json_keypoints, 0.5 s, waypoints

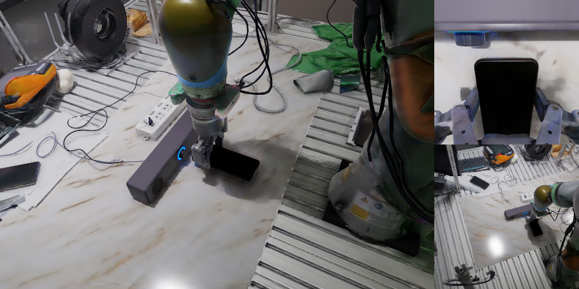R 401 51 22, -3 0 -100, 1 -100 0, 73. Camera 118 495 654, 34 -57 -74, -88 -47 -5
{"arm": {"points": [404.5, 51.3, 142.1, 400.7, 97.5, 22.1, 401.7, 4.7, 22.2]}}

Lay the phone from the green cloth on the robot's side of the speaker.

{"arm": {"points": [402.0, 50.1, 126.8, 397.6, 76.2, 6.8, 398.3, 23.2, 7.0]}}
